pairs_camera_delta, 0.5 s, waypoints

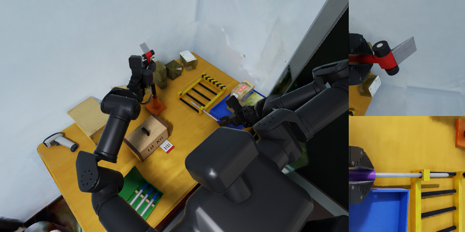R 271 34 1122, -39 17 90, 68 -60 41, 22. L -121 -259 939, 8 -64 76, 100 6 -6, 14. Camera 1002, 0 -56 -83

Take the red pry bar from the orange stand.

R: position x=+84 y=+67 z=-41 rotation rx=-0.4 ry=+0.4 rz=+0.0 grip=-22 | L: position x=-2 y=+88 z=-91 rotation rx=+15.2 ry=+16.1 rz=+15.7 grip=-14
